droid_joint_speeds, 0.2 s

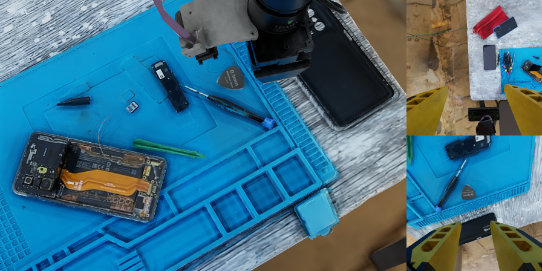R joints 38 108 80 -58 5 -35, 295 -188 67, 10 -3 -99, 95 -29 11, 49. L joints 13 78 98 -84 6 12, 275 443 307, 46 -1 -89, -2 -100 0, 94. Camera 56 30 667, 28 -16 -95, -50 -87 0

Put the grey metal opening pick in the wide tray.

[0.04, 0.22, 0.17, -0.04, -0.08, -0.36, 0.49, 0.00, 0.00, 0.00, 0.00, 0.00, 0.00, 0.00]
